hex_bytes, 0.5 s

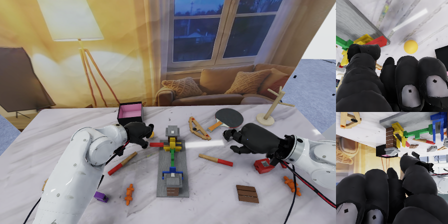R 205 425 284, -62 78 12, 33 39 -86, 18, tips -52 -116 189, -42 -142 197, -50 -116 104, -25 -109 113, -14 -106 107. L -95 515 365, 51 86 -1, 4 -2 100, 19, tips -17 124 206, -6 138 204, -23 116 122, -2 109 119, 11 106 112. Camera 619, -1 69 72, 100 2 0

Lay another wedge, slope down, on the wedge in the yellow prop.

A9A9788E68A486FC80C6D8008008007FA7F480780080080080080080080080080085669C5DA71D743BBEC37800800800800800800800800800800800800800800800
